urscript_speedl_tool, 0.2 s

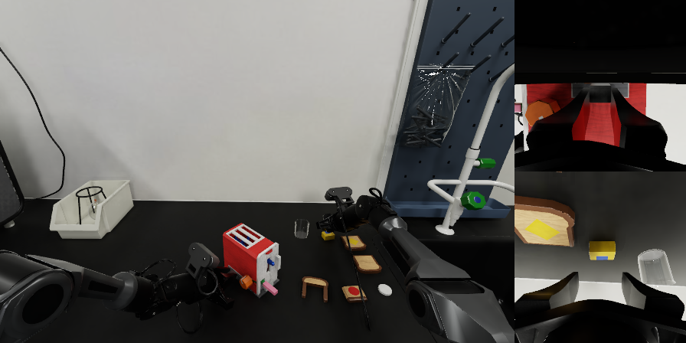R 248 470 668, -15 71 69, -98 0 -21, 54. L -72 504 490, 66 35 66, -71 0 71, 20. Camera 531, 0 39 92, 100 0 0

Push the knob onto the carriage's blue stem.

speedl(in_tool([0.043, -0.003, 0.044, 0.00, 0.00, 0.00]), a=5) # right
rq_move(98) # right
speedl(in_tool([0.000, 0.000, 0.000, 0.00, 0.00, 0.00]), a=5) # left
rq_move(255) # left
